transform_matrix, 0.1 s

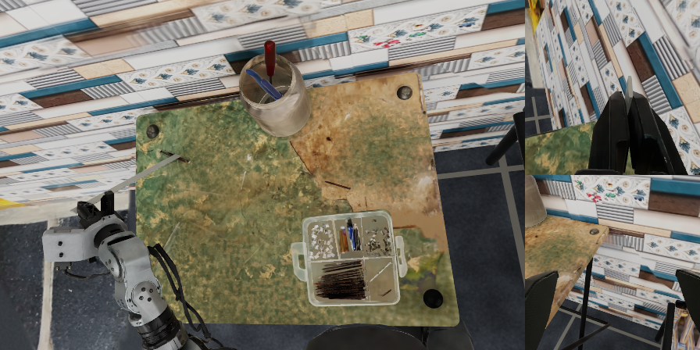R 243 -274 192, 87 40 -28, 40 -92 -6, 82. L 290 478 230, 57 76 -32, 75 -31 58, 2. Camera 147 -5 870, 25 24 -94, -2 -97 -25
right matrix: 0.282 0.397 0.873 0.243 0.065 -0.916 0.396 -0.274 0.957 -0.055 -0.284 0.192; gripper: 0.082
left matrix: -0.342 0.749 0.567 0.290 0.574 -0.312 0.758 0.478 0.744 0.585 -0.323 0.230; gripper: 0.002

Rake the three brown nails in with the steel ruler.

right matrix: 0.282 0.398 0.873 0.243 0.065 -0.916 0.397 -0.274 0.957 -0.055 -0.284 0.192
left matrix: -0.345 0.765 0.543 0.279 0.569 -0.289 0.770 0.479 0.746 0.575 -0.335 0.225; gripper: 0.000
